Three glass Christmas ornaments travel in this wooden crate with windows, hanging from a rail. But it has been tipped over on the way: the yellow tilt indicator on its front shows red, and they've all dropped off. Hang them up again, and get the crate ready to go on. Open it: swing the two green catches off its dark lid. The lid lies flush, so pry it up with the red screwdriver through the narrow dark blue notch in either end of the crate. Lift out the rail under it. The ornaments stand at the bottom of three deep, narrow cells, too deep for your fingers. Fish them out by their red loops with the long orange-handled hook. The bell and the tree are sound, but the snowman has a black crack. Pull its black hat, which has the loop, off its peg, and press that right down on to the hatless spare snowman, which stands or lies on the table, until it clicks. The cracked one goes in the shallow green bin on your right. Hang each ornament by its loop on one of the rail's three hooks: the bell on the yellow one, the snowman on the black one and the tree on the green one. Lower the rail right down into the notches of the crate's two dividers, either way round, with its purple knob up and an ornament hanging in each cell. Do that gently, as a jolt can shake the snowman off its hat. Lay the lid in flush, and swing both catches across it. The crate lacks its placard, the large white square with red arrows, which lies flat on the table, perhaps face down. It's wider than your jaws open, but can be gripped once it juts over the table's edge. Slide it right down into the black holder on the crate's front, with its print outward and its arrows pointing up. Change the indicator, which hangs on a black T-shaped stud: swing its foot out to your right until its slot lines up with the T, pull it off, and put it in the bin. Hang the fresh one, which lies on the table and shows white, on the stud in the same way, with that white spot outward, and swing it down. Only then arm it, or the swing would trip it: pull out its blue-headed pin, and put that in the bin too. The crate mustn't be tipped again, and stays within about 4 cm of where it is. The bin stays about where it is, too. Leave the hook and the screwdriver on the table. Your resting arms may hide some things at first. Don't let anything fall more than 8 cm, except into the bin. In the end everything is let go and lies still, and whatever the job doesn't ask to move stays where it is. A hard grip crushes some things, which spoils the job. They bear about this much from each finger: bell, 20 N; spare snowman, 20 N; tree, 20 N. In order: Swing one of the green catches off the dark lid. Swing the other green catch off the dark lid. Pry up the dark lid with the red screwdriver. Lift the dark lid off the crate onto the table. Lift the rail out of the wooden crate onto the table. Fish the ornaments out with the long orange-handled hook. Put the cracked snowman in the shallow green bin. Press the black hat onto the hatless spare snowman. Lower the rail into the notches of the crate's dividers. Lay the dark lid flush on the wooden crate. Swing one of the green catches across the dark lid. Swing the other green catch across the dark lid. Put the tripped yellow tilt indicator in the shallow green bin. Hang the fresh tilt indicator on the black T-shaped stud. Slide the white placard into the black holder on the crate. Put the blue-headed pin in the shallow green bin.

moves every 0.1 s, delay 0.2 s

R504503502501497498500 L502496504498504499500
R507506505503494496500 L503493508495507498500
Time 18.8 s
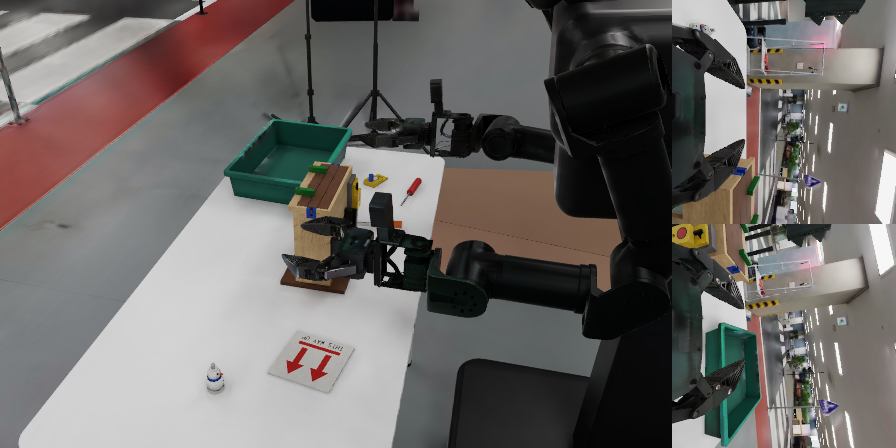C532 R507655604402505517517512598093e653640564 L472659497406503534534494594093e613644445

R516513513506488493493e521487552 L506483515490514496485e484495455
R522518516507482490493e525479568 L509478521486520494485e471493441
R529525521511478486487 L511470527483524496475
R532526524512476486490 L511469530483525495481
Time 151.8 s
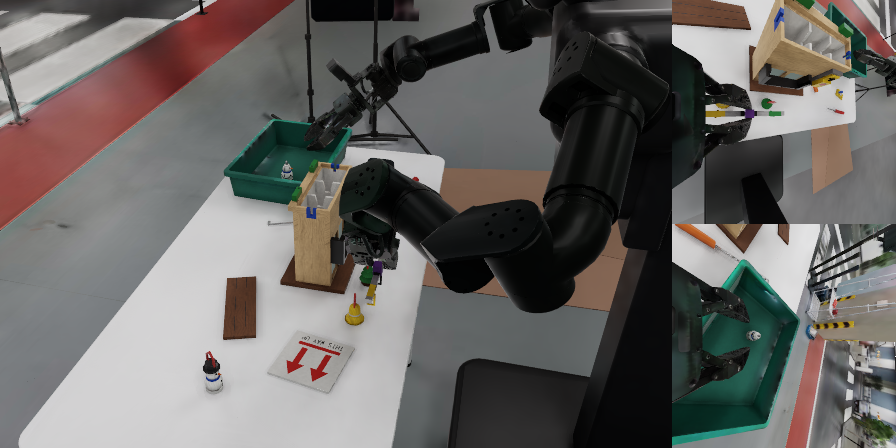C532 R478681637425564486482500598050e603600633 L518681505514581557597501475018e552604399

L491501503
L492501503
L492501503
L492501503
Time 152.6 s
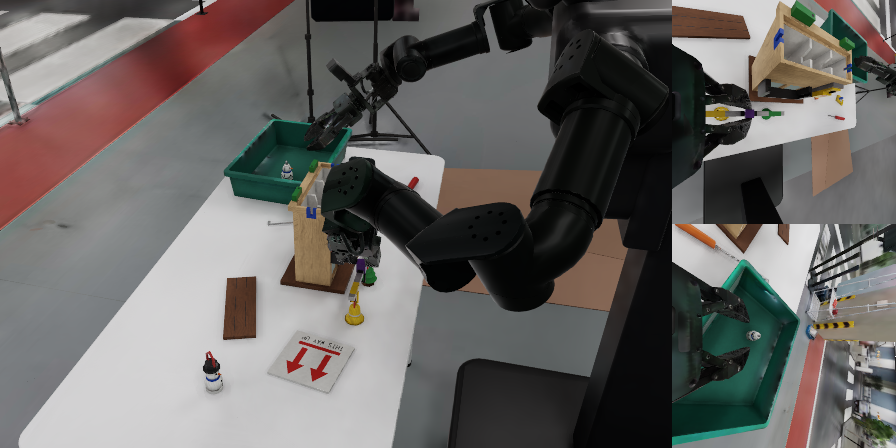C532 R478681637425564486482500598050e603600633 L511681507514581557597501475018e549607403

L500490500
L500488499
L500486499
L500486500e501500499
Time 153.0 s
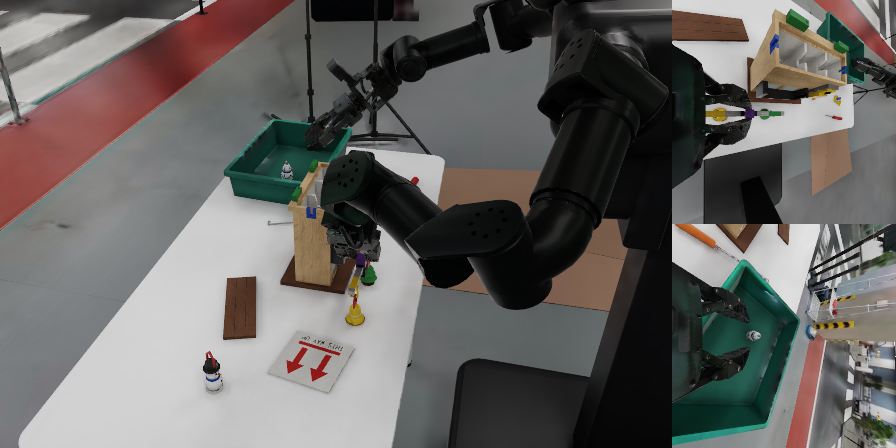C532 R478681637425564486482500598050e603600633 L511676507514581557597501475018e549606403

L501487500e501501500
L502494501
L503499501
L503501500
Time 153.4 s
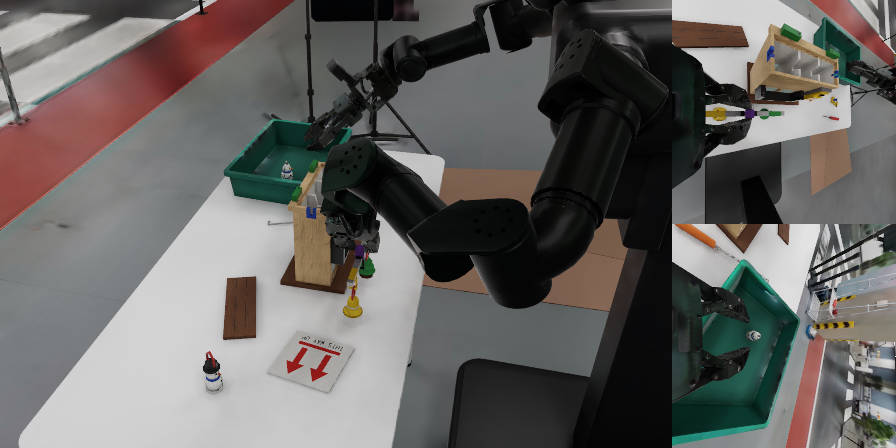C532 R478681637425564486482500598050e603600633 L510672507513581557597501475018e549605403

L503501500
L503501500
L502501501
L501500500
L501500501
hold
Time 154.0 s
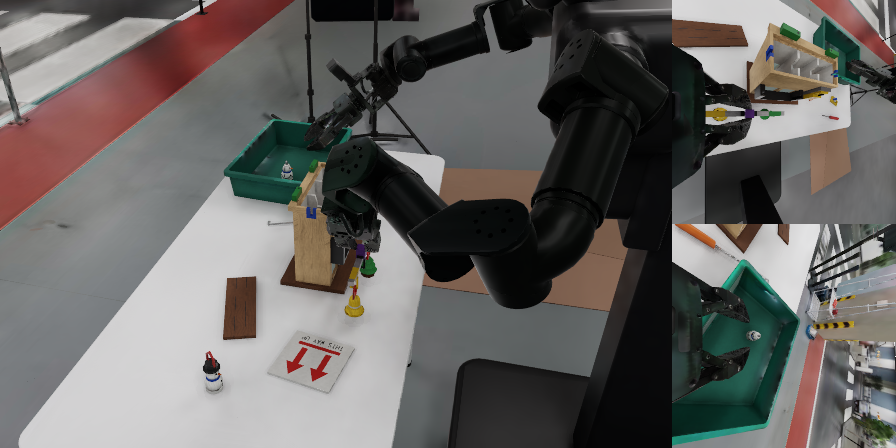C532 R478681637425564486482500598050e603600633 L511673507514581557597501475018e549605402

hold
L500500499
hold
L500500495500499499490
L500500490500497499490
L498499483500495500490
L498499480499494500490
L496500474498491500490
L494500470499490500490
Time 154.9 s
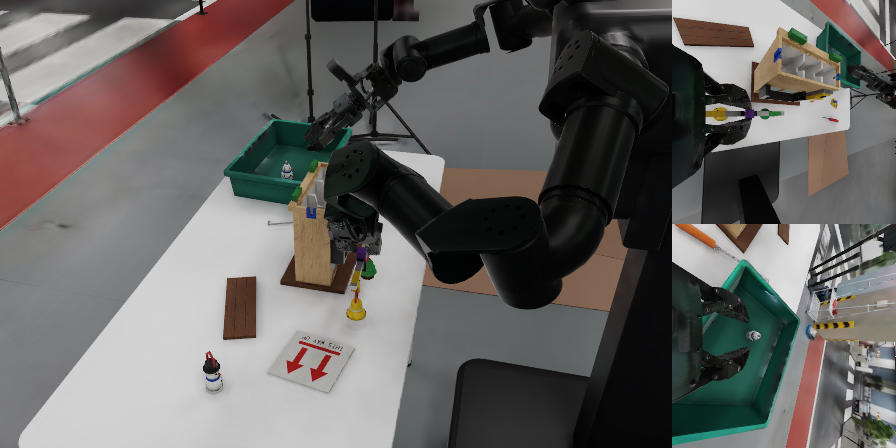C532 R478681637425564486482500598050e603600633 L511672502511581557598500481018e552601398

L490500465498488500490
L487500464498487500490
L483501466498487500490
L480502467498486500490
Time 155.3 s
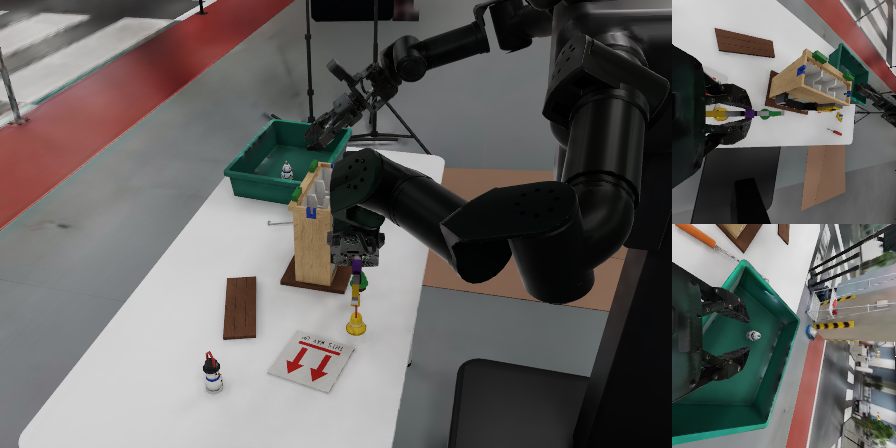C532 R478681637425564486482500598050e603600633 L506671488501582558600499500018e557592392

L475502468498486501490
L473502469498486501490
L471502472499485500490
L469501474499486500490
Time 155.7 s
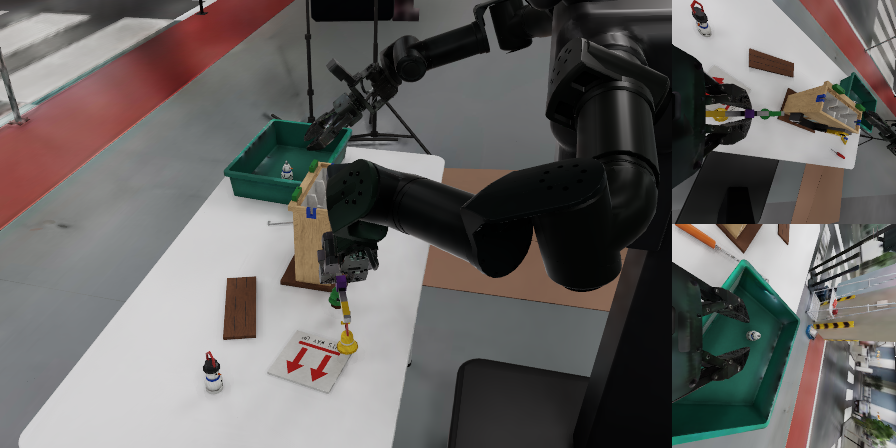C532 R478681637425564486482500598050e603600633 L498672478490583555598500518018e560586389

L468502475498486500490
L466501477499486501490
L466499479500486501490
L466500477499486500490
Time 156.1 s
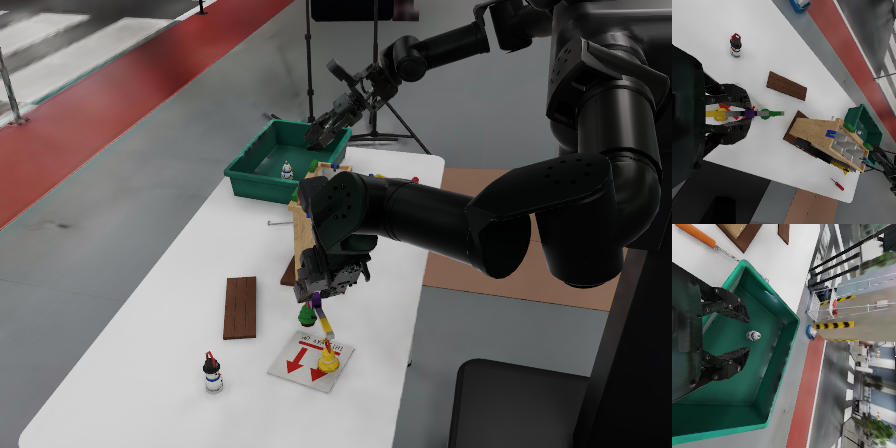C532 R478681637425564486482500598050e603600633 L484673467479584551592499539018e560586389

L466499478499486501490
L467498480500486501490
L470499480500487501490
L472499481500487501490
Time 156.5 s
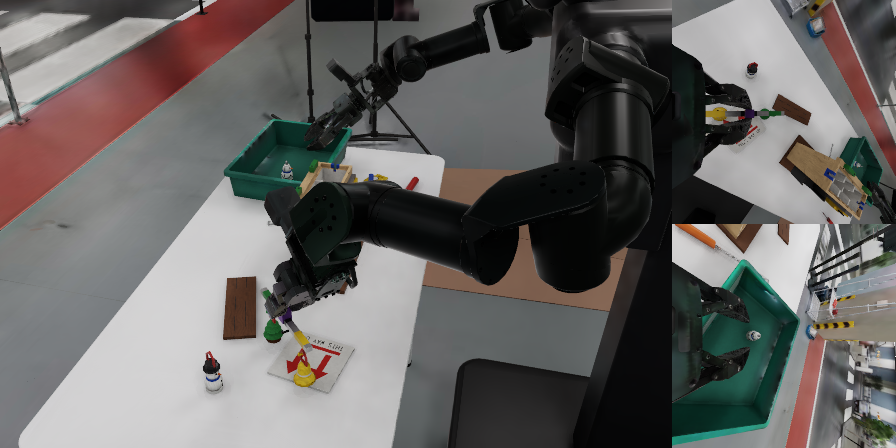C532 R478681637425564486482500598050e603600633 L474673459471584545584500555018e558589390

L477498483500489500490e497512505
L481498485500491500490e497511505
L487499490500494500490
L491501492500495500490
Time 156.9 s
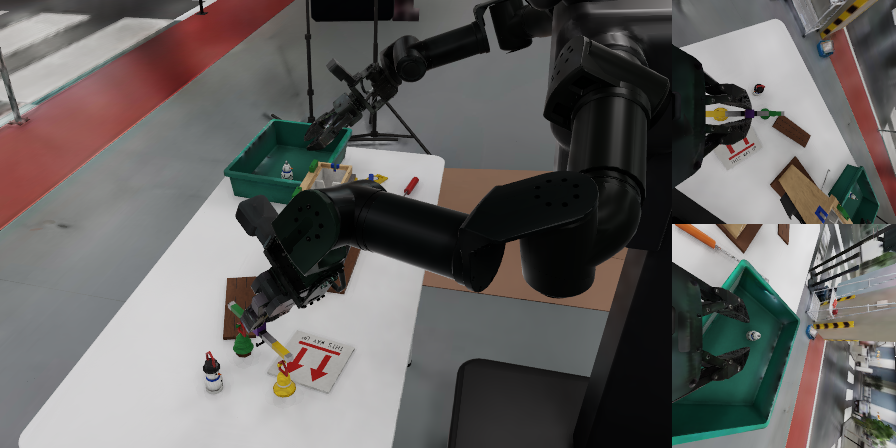C532 R478681637425564486482500598050e603600633 L464673453464584540574500567018e557592392

L493499495500497501490
L495498497
L497499498
L498499498
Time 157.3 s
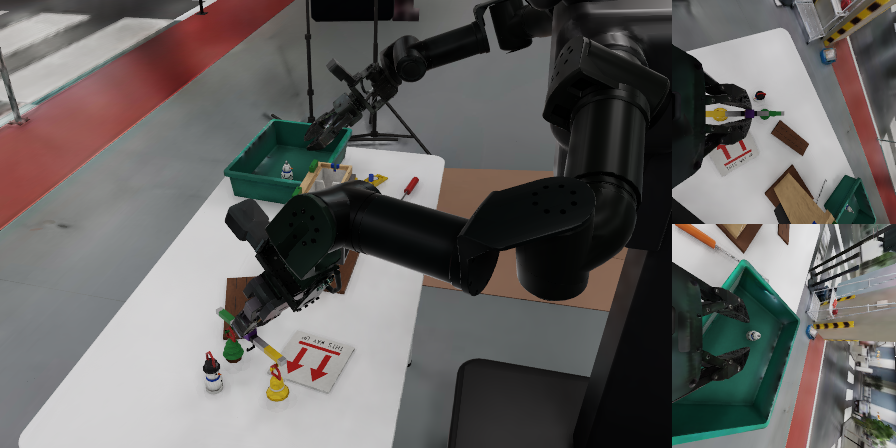C532 R478681637425564486482500598050e603600633 L462673451462584538572500570018e556594393

hold
hold
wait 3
L495501501500499500490
L491502504500498500490
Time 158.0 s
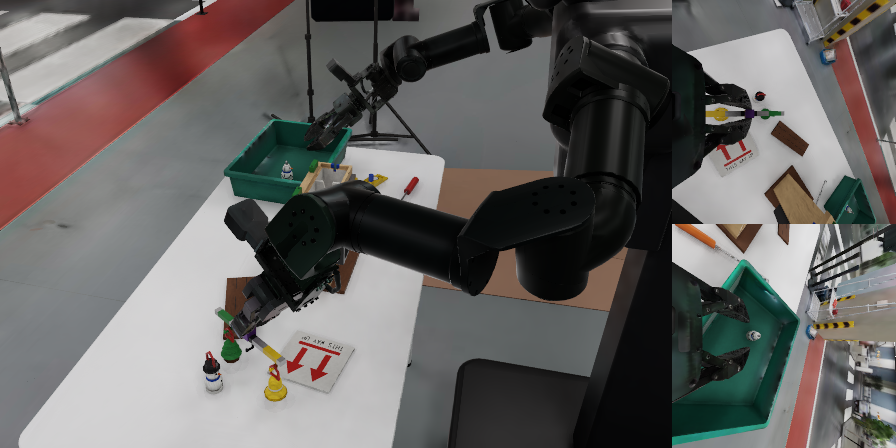C532 R478681637425564486482500598050e603600633 L462673451462584538571500570018e555595393

L485504512500497500490
L479506515500496500490
L478505512501496500490
L478504506501497500490
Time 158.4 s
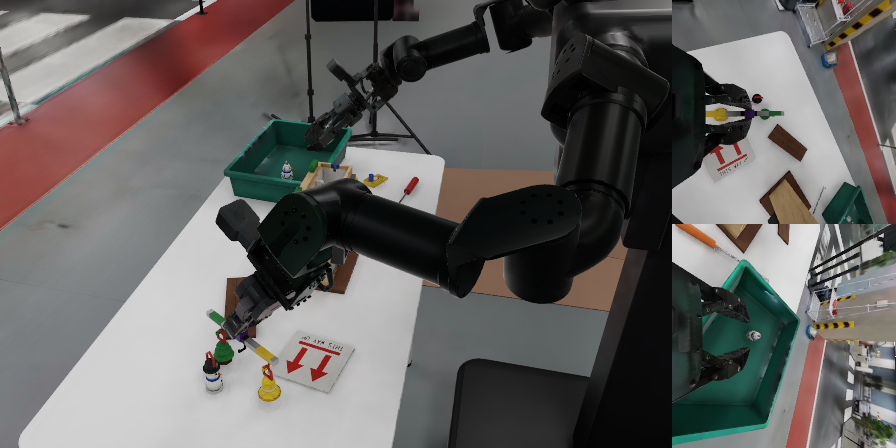C532 R478681637425564486482500598050e603600633 L457675453461585536568501573018e552598397

L483504497
L489503494
L491501492
L493500494
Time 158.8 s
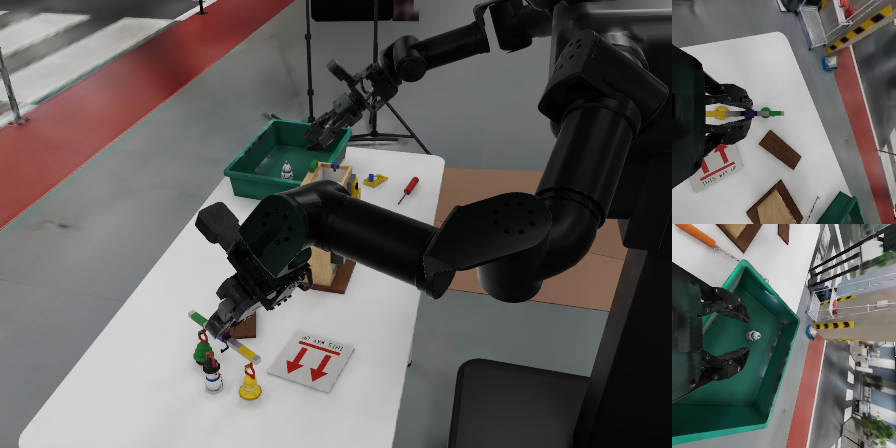C532 R478681637425564486482500598050e603600633 L449677452460584536566500575018e548602401

L493500495
L493500494
L494500495
L494500496
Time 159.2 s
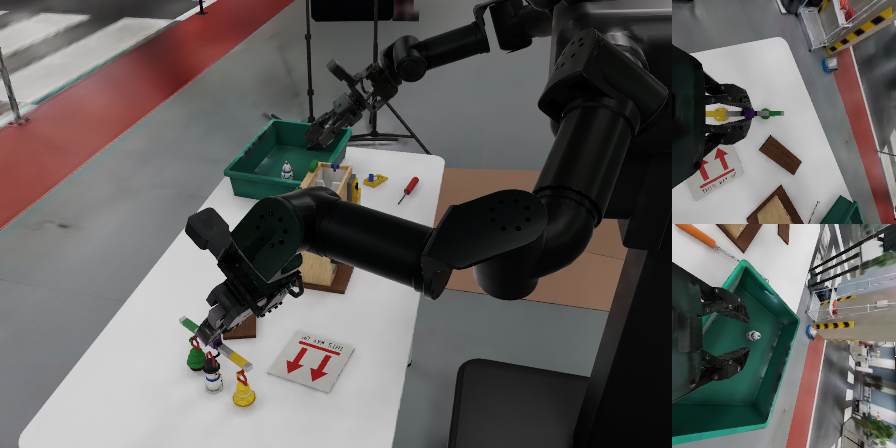C532 R478681637425564486482500598050e603600633 L447677449460584536566500575018e547602402

L497497499
L499494501
L500491502
L499488501
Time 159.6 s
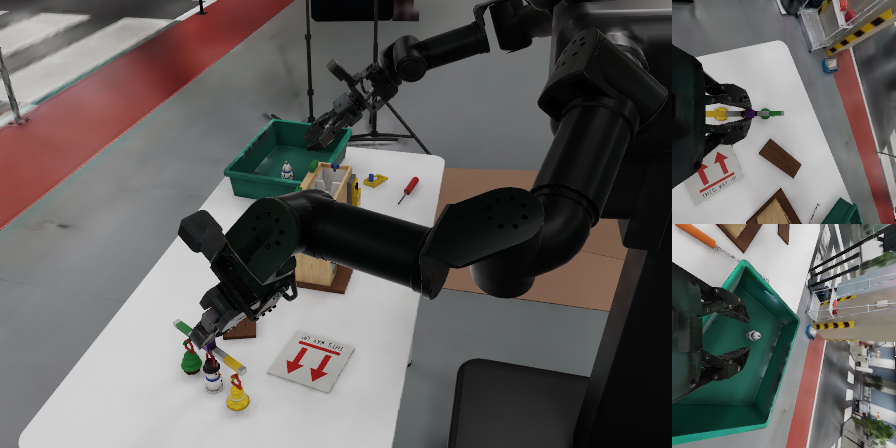C532 R478681637425564486482500598050e603600633 L446676448460584535566500575018e546601402

L499486501
L499484501
L499485502
L499486502
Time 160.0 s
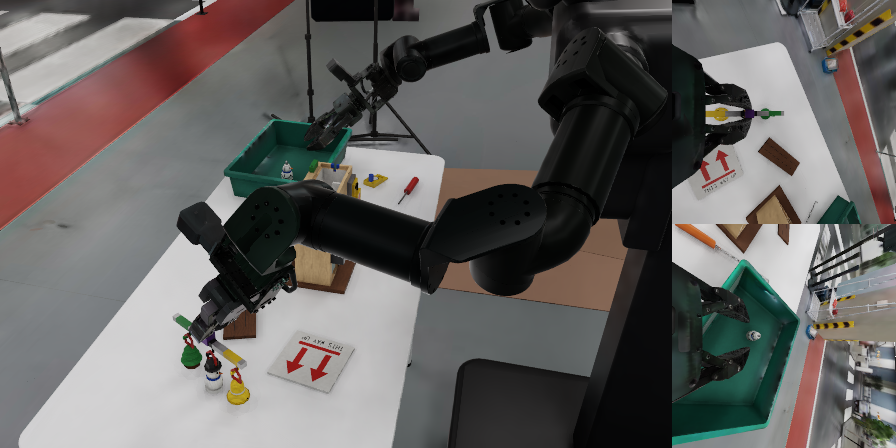C532 R478681637425564486482500598050e603600633 L446671448460584535566500575018e546599402

L499491501
L499495501
L500498501
hold
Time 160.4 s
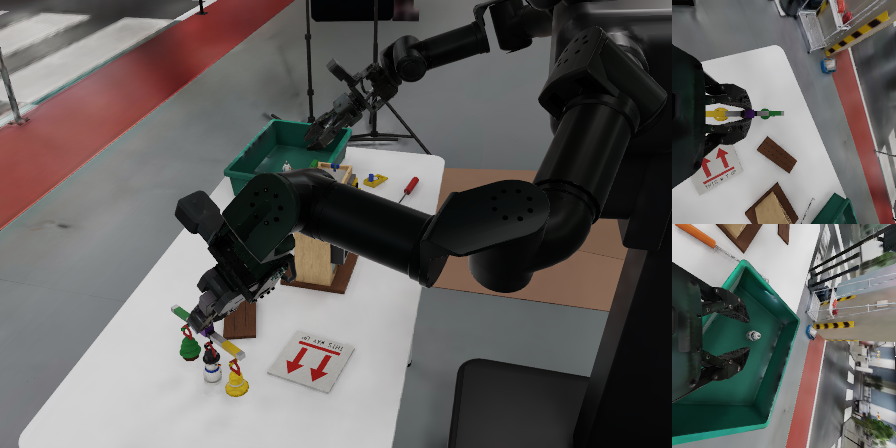C532 R478681637425564486482500598050e603600633 L446668448460584536566500575018e546598401

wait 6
L499498500
L499497500
L500494501
L501491501
L502485505500502501490
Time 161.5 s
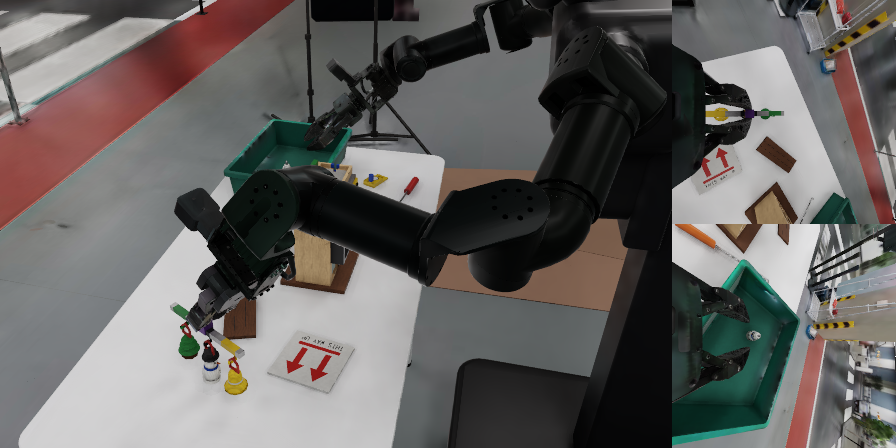C532 R478681637425564486482500598050e603600633 L446667448460584536566500575018e546598401

L503481509500503501490
L507479517500505500490
L509478522500507500490
L512479527500509500490
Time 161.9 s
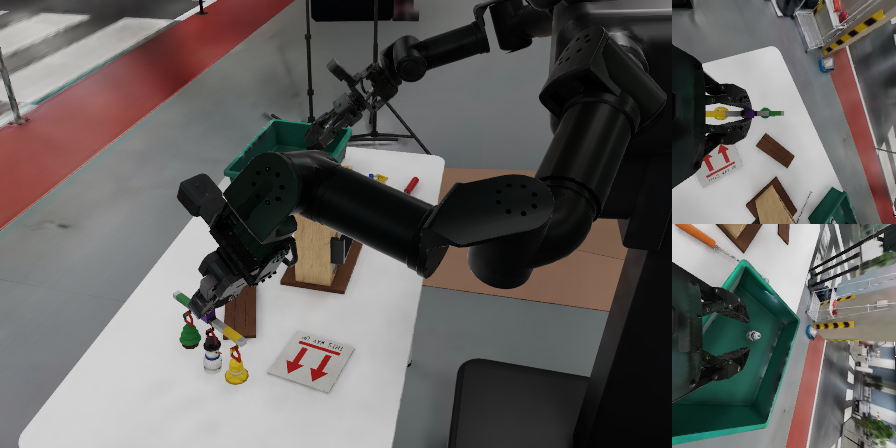C532 R478681637425564486482500598050e603600633 L447661452461584537569500572018e545596401

L513481529500510500490
L514481531500510501490
L514481532500510501490
L515480533500510500490
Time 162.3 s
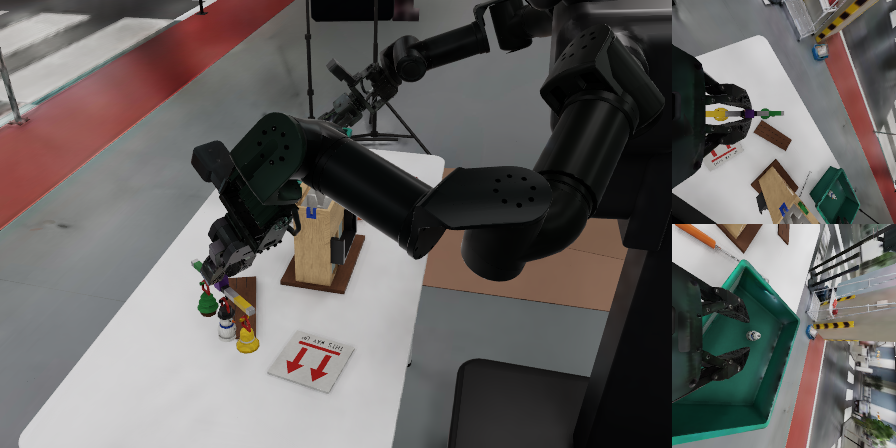C532 R478681637425564486482500598050e603600633 L453652462466584541578501563018e543593401

L514480532500510500490
L514479532501510500490
L514479532500510500490
L513478532500510501490
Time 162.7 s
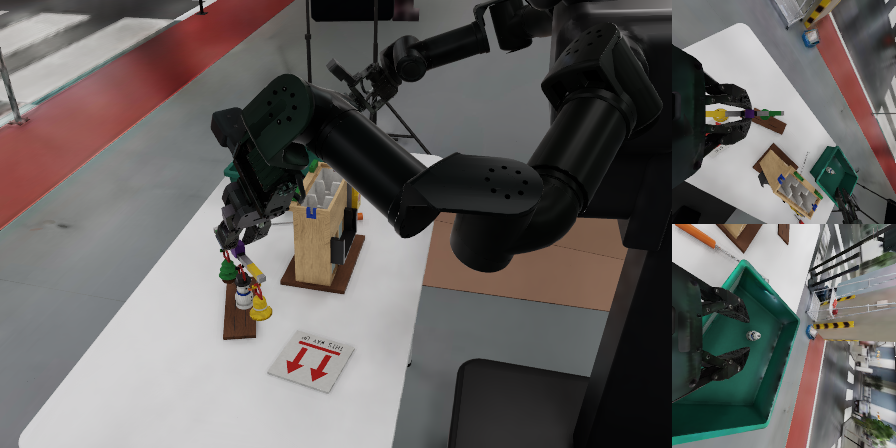C532 R478681637425564486482500598050e603600633 L459644475472584546586500552018e540592404

L513478533500510501490
L514479531500510500490
L514479532500510500490
L514479532500510501490
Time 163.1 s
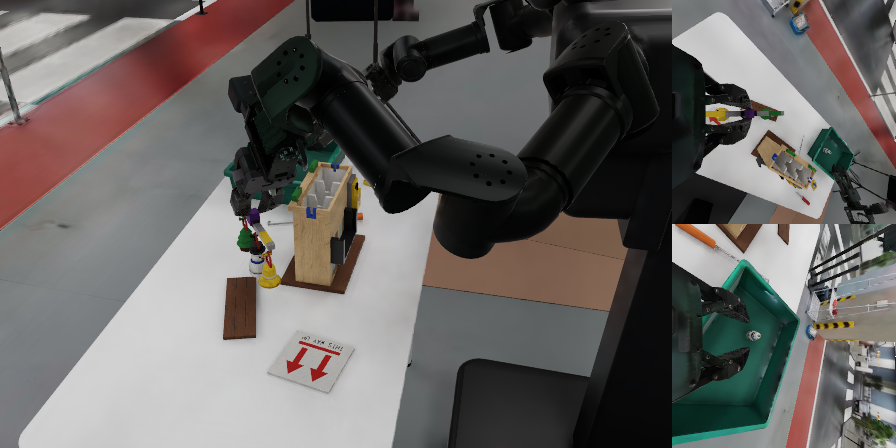C532 R478681637425564486482500598050e603600633 L465636487479584549592500540018e536589408

L514479533500511501490
L514480532500511500490e487484513
L515481532500510500490e487483514
L514482532500510501490
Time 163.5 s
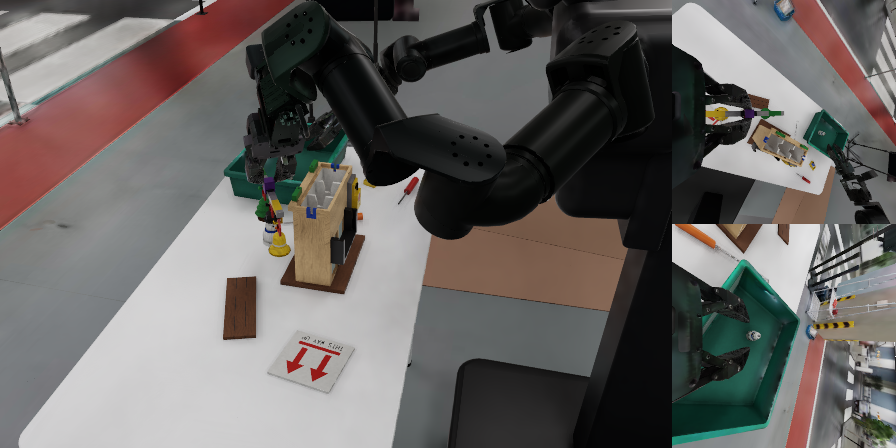C532 R478681637425564486482500598050e603600633 L472627501487584552597500524018e530585414

L515484533500511501490
L515486534500511500490
L516487535500511500490
L515490535500511500490
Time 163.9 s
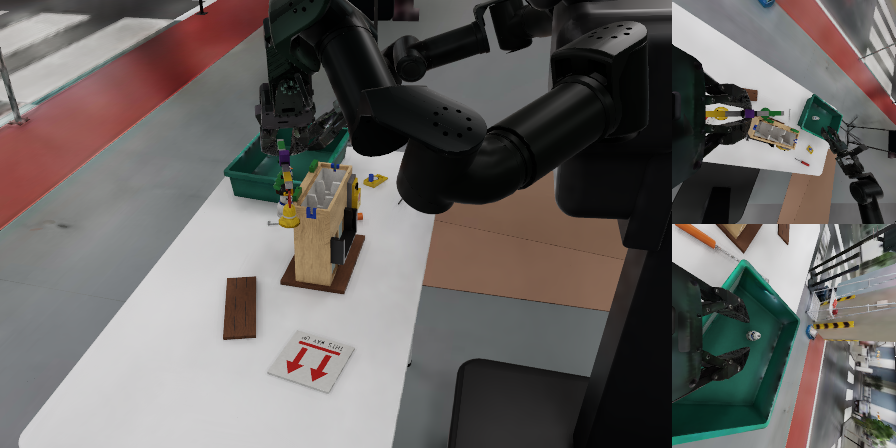C532 R478681637425564486482500598050e603600633 L478621514495584554600500510018e525580420

L516493535500511500490
L516497535500511500490
L517499535500511501490e491490521
L516503533499511500490e492491521
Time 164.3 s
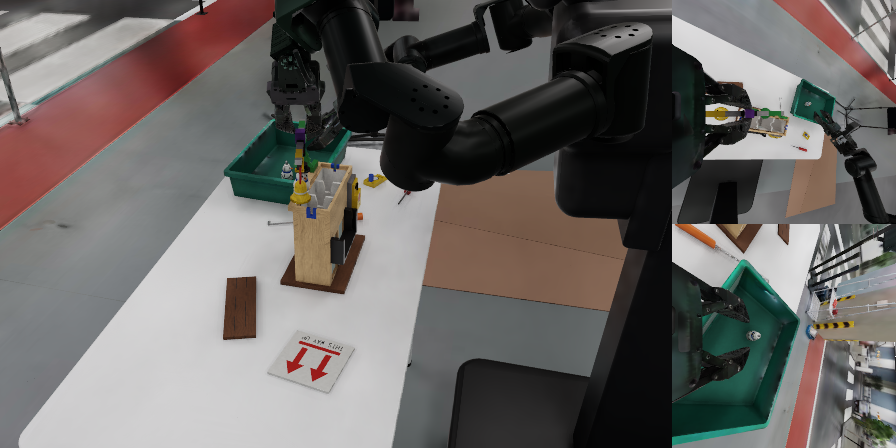C532 R478681637425564486482500598050e603600633 L484618526502584554600500496018e521578428

L513505530499510500490
L511507526500508500490
L510507521500507500490
L508507515499505500490
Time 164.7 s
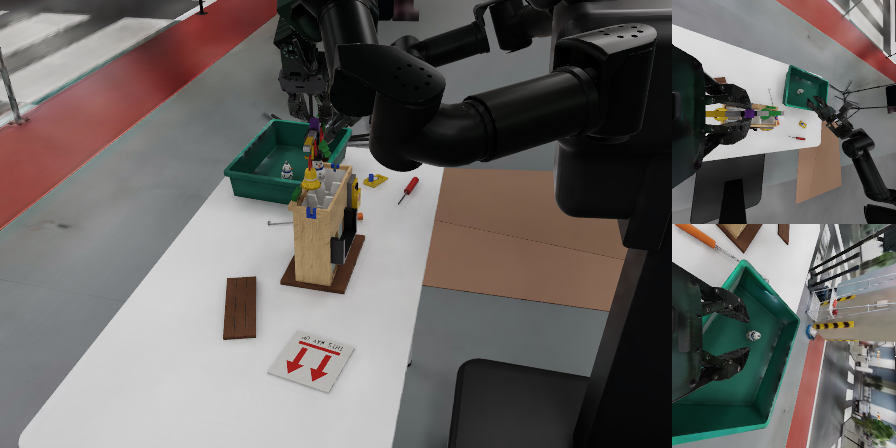C532 R478681637425564486482500598050e603600633 L490619538509584554598501482018e518576435

L506506511499503500490
L503503507
L501502504500501500490
L500502502
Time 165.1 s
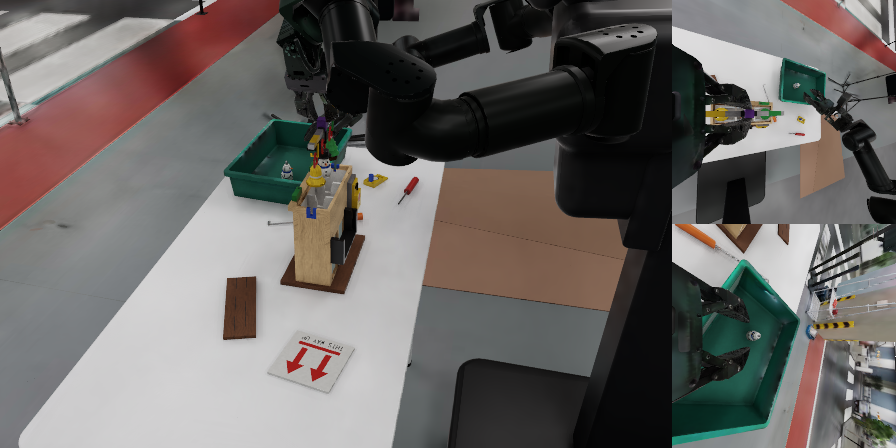C532 R478681637425564486482500598050e603600633 L492621543512584553597501477018e517576439

L500502501
hold
hold
hold
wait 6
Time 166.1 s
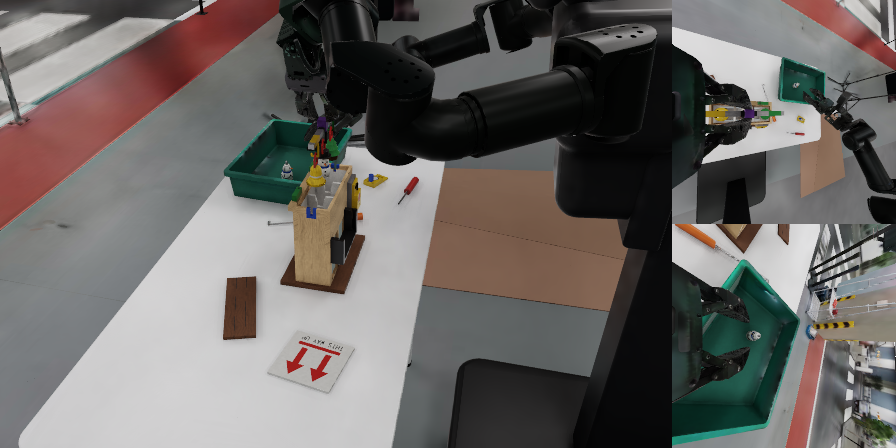C532 R478681637425564486482500598050e603600633 L492621543512584552597501477018e517576440

L500504500
L500507500
L500512500
L500515500
L501517499
L500517498
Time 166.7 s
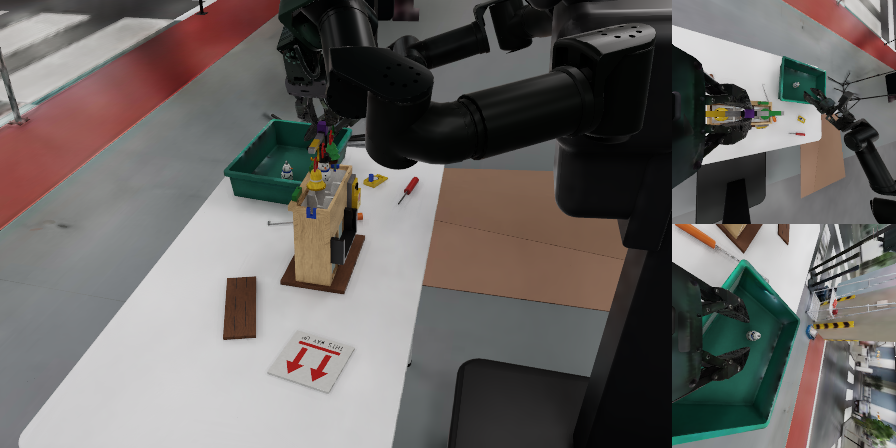C532 R478681637425564486482500598050e603600633 L492626544512584553597501477018e518579439

L500517498
L500517498
L501517499
L500517499
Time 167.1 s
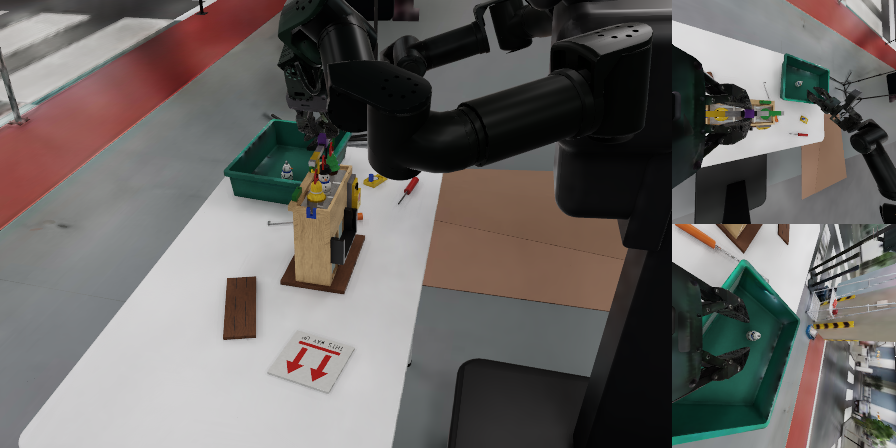C532 R478681637425564486482500598050e603600633 L492633543512584553597501477018e518582439

L500518498499500500490
L500519498498500500490
L499521498497500501490
L500522499496500501490
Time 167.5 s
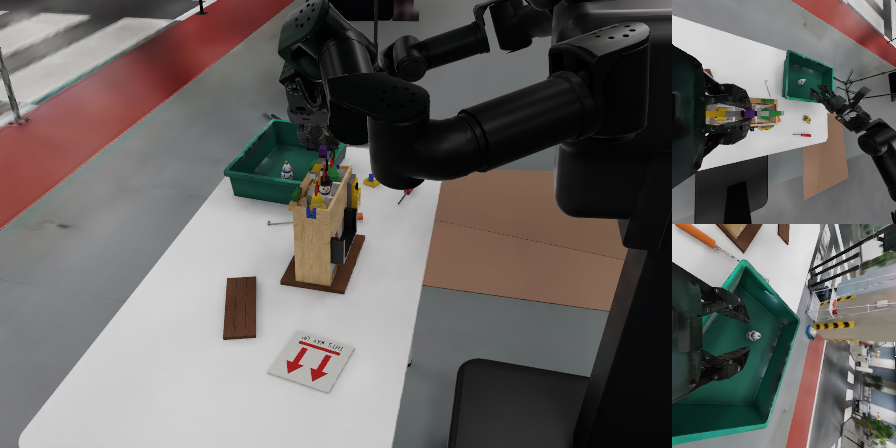C532 R478681637425564486482500598050e603600633 L492640543512585551597501476018e518585439

L501522500495500501490
L500522500494500501490
L500519500496500501490
L500516499
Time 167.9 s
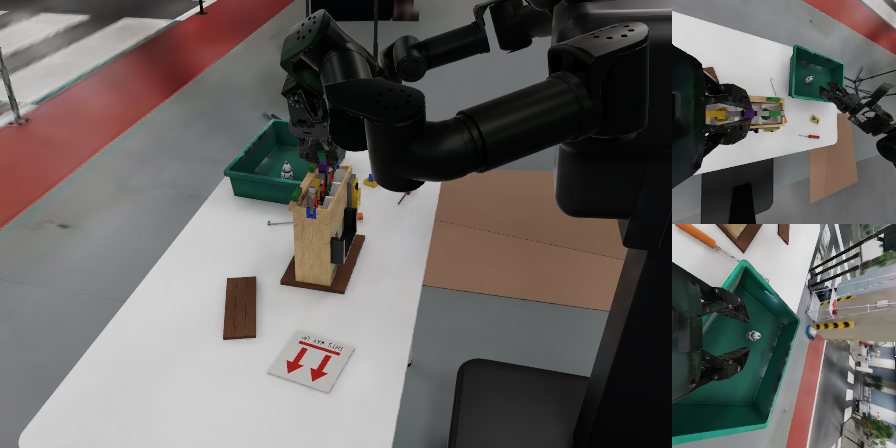C532 R478681637425564486482500598050e603600633 L492648543511589545597501476018e518587441

L500513499
L500511499
L499506500
L499502502
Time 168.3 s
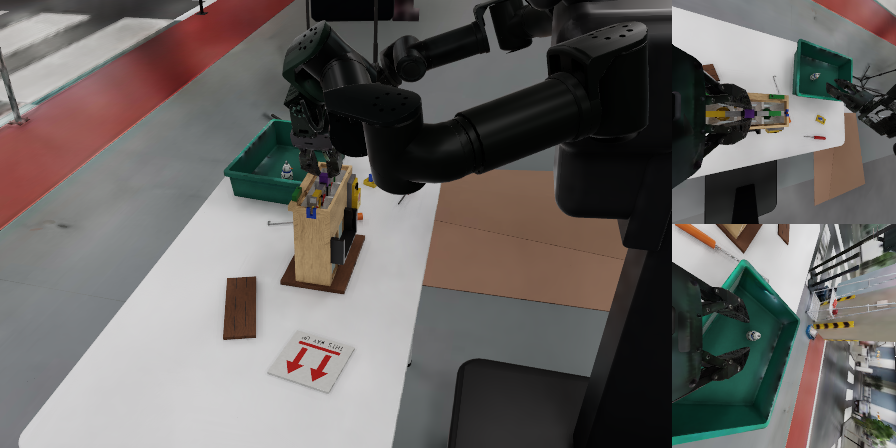C532 R478681637425564486482500598050e603600633 L493653543510589544597501476018e518589443

L500500503
L500500503
L499503501501499500490
L499504500503499499490
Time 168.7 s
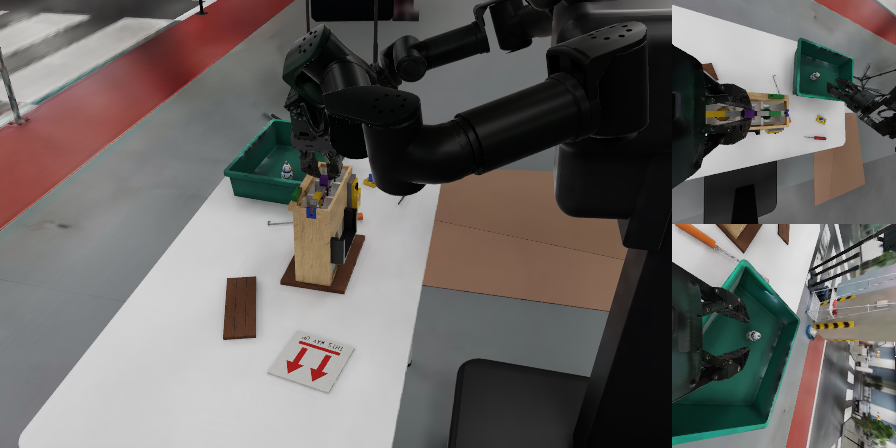C532 R478681637425564486482500598050e603600633 L493654544510589544597501476018e519590442

L499505499505500498490
L499506498507500498490
L499507498505499499490e507514488
L500508498503499499490
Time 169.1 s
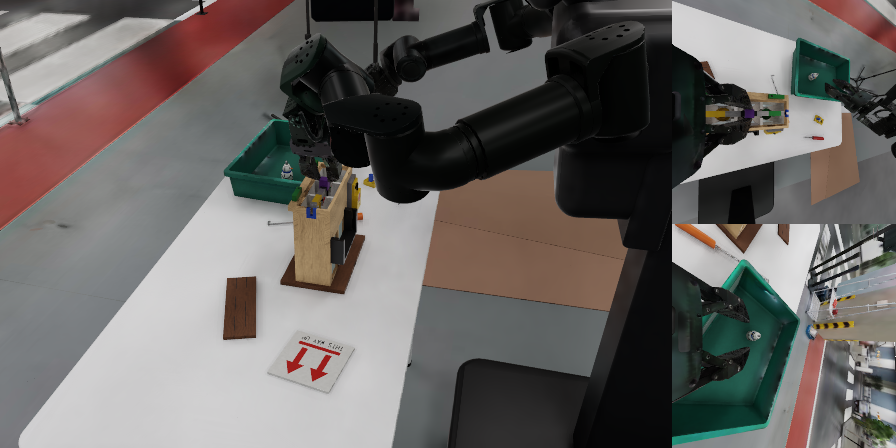C532 R478681637425564486482500598050e603600633 L492656544512586551597501476018e520593440

L502505499
L500505498
L499505498
L499506498
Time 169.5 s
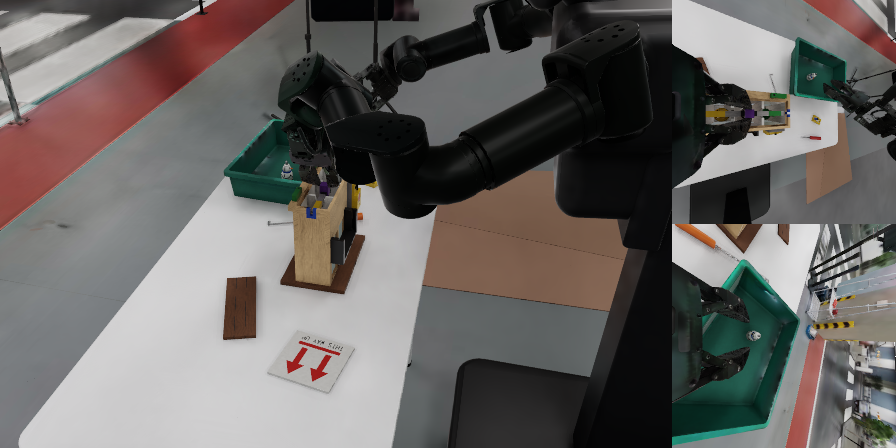C532 R478681637425564486482500598050e603600633 L493658544512584552597500476018e521596438

L499507498
L499508498
L499506498
L499503499
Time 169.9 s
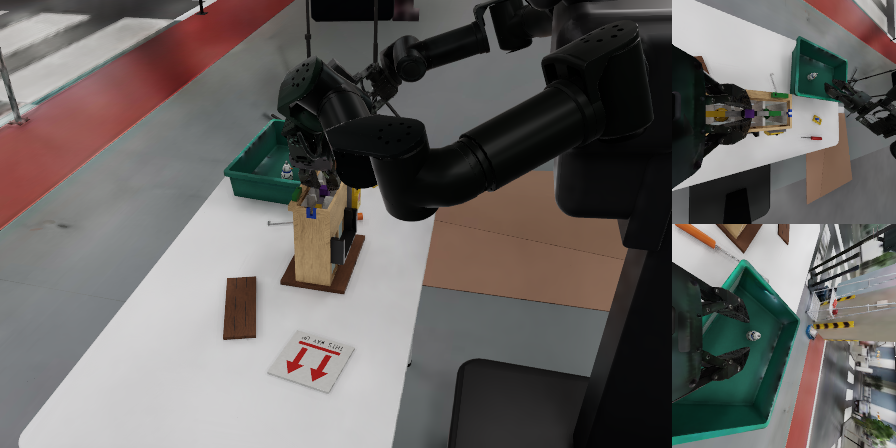C532 R478681637425564486482500598050e603600633 L493660544513584553597500476018e522596438

L499502498
L499502498
L499502498
L499502498
L499502498
L499502498
L499502498
L499502498
L499502498
L500502498
L500502499
L500502499
L500502499500500500514
L500502499
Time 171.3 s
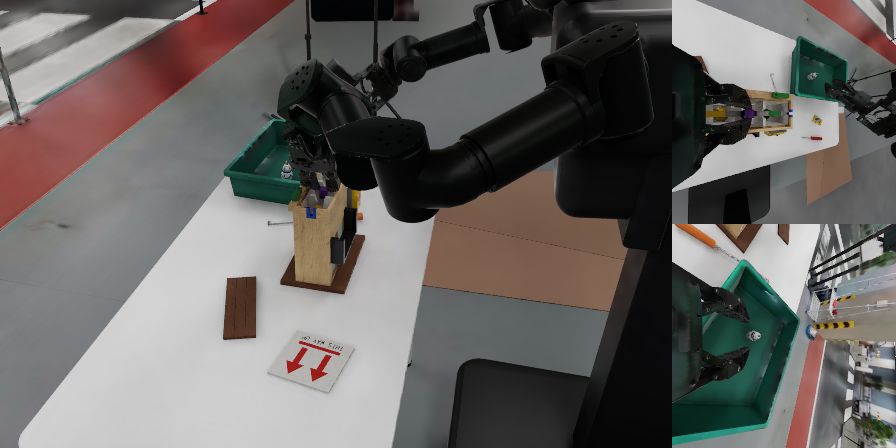C532 R478681637425564486482500598050e603600633 L493661544512584553597501476018e522597438

hold
hold
hold
hold
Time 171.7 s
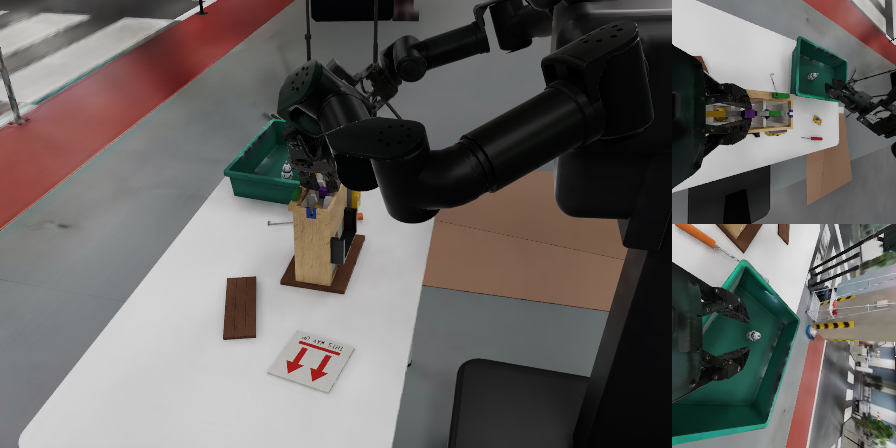C532 R478681637425564486482500598050e603600633 L492661543512584553597501476019e522596437

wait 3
L500496499500500500505
L500491499500500500505
L500479499500500500509
L501468501500500500508
L495466490501499501510
L489469475502498501507
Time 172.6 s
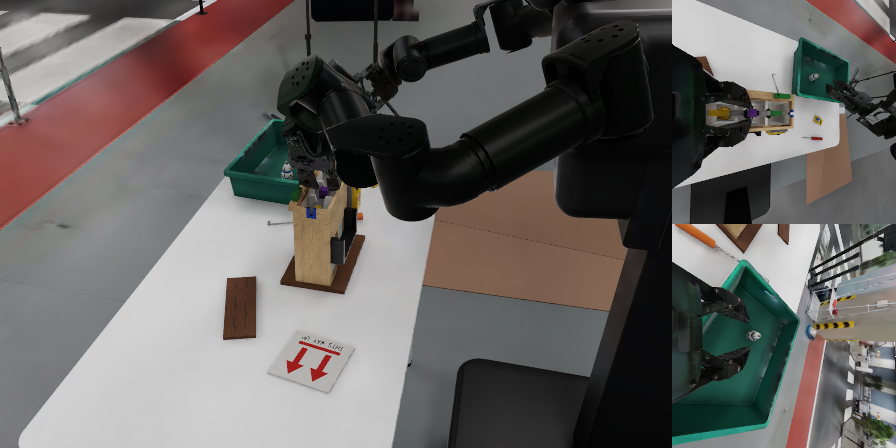C532 R478681637425564486482500598050e603600633 L492656542512585552597500478026e522594435

L482484458501494501512
L479494452501493501509
L479510452501492500515
L480521455500492500511
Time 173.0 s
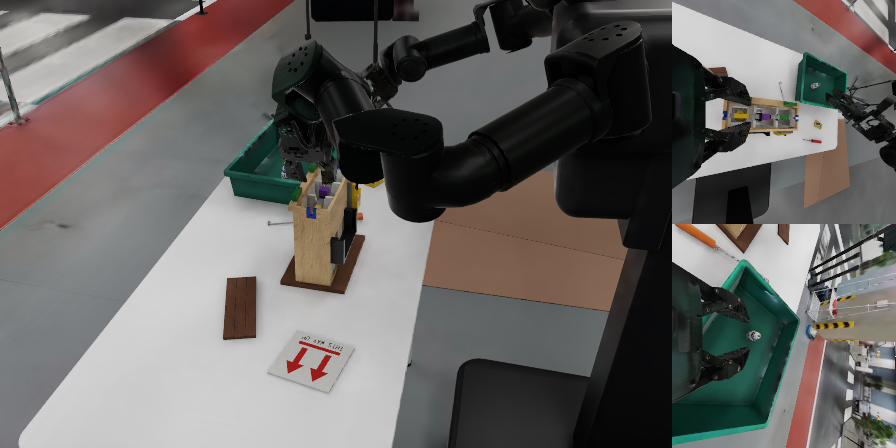C532 R478681637425564486482500598050e603600633 L485650527507584553599501485038e525591426

L479533464499492500517
L477540471499491500512e510518493
L476545477498493498515e506520502
L474545480498494498511
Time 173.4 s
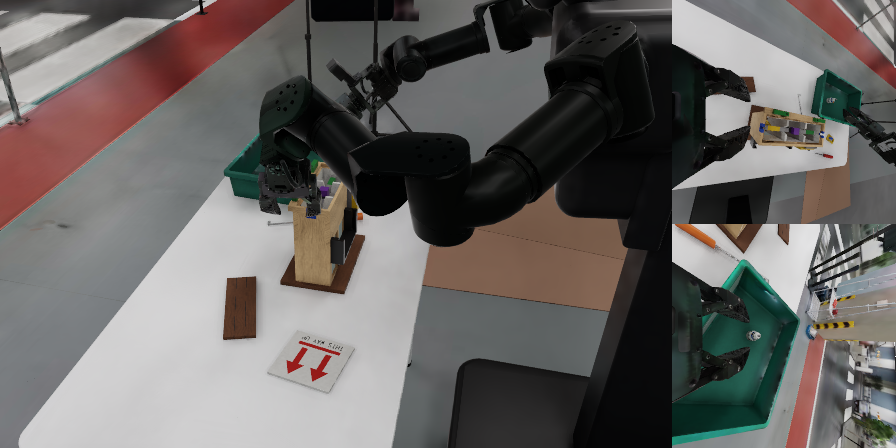C532 R478681637425564486482500598050e603600633 L475662510499585552600502497055e530594418

L470542483498494499513
L468541482498495499509
L467535482498496499511
L467531482498496498507
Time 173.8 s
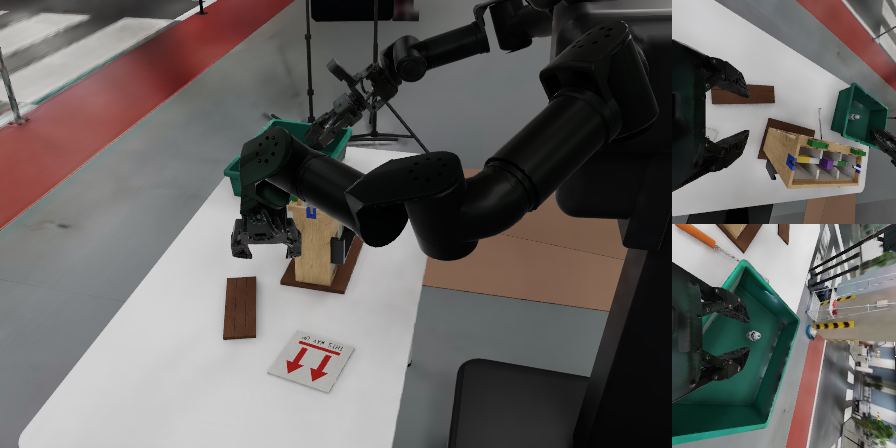C532 R478681637425564486482500598050e603600633 L462680501496587549600501506069e530600421

L475520489499498499506
L482511494
L490501501
L496497504
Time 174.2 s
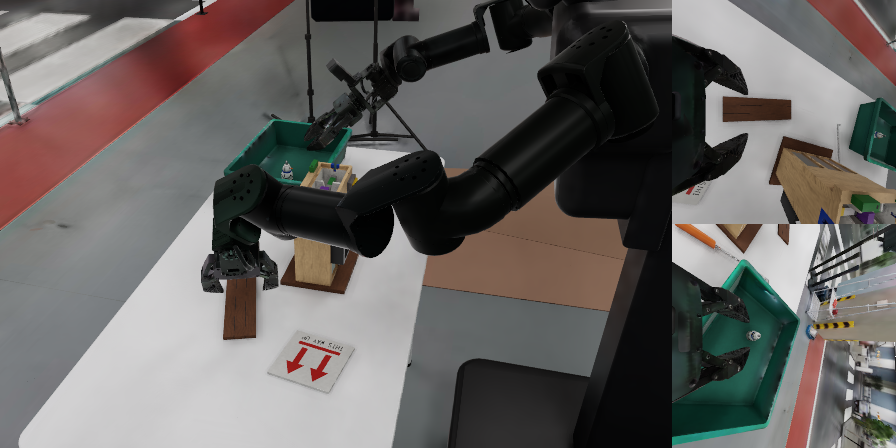C532 R478681637425564486482500598050e603600633 L452691493495589546599500510077e528603429

L499495507
L500495506
L500495506
L500496505
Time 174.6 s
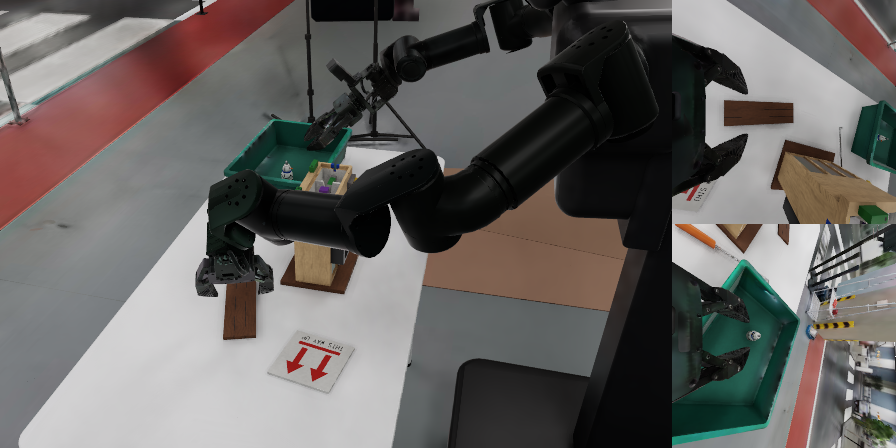C532 R478681637425564486482500598050e603600633 L451691493495589546599500510077e527604430

L499496504
L499496504
L499497504
L500498503
L500498503
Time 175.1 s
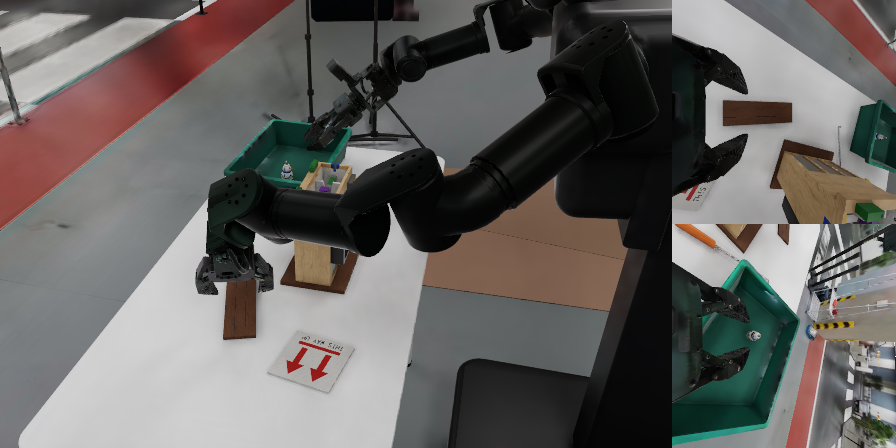C532 R478681637425564486482500598050e603600633 L451691494495588547600500510077e527604431

L499498502
L499498502
L500498502
L500498503
L500498503
L499498502
L499498502
L500498502
L499504506500499500500
L498510509
L499518514
L499521514
L500520513
